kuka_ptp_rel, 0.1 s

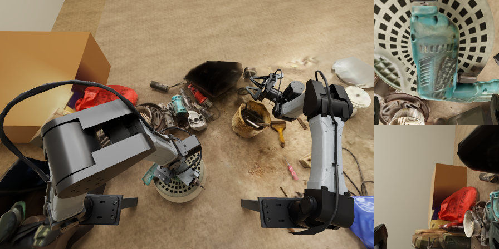R joints -15 178 98 74 -70 75, 538 -287 366, 57 82 -4, 10 -12 -99, 89. L joints -59 127 50 -13 0 67, 149 65 346, -1 2 -100, -81 58 1, 97. Camera 49 5 1041, 38 1 -93, 2 -100 -1

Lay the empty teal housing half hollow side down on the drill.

R: GRIP(88.4)
L: PTP_REL {A1 0.05, A2 -0.13, A3 0.01, A4 -0.07, A5 0.00, A6 0.05}
L: GRIP(98.2)
